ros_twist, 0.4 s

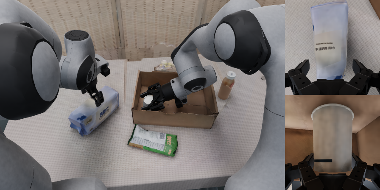R 490 25 74, 0 88 -47, -100 0 0, 68. L 468 246 153, 9 10 -99, -71 -69 -13, 85. Camera -112 44 825, 65 -2 -76, -7 -100 -3

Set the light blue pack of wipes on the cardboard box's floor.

right_twist: {linear: {x: -0.001, y: -0.004, z: 0.055}, angular: {x: 0.00, y: 0.00, z: 0.00}}
right_gripper: {position: 0.068}
left_twist: {linear: {x: 0.007, y: 0.007, z: -0.066}, angular: {x: 0.00, y: 0.00, z: 0.00}}
left_gripper: {position: 0.085}
